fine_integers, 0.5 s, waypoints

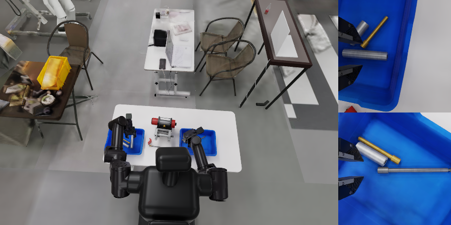R 425 -160 60, 3 -5 -100, -85 -53 0, 27. L 452 333 109, 3 8 -100, 15 -99 -8, 39. Camera -139 14 1605, 49 0 -87, 4 -100 2
42531,-15964,6031,27189,-15172,684,2738,45194,33344,10931,-30528,-2272,-477,3928

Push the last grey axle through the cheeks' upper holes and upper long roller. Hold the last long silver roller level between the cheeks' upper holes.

43859,-19615,5989,27220,-15179,666,2764,45208,33994,6035,-31150,-1180,-2725,3540
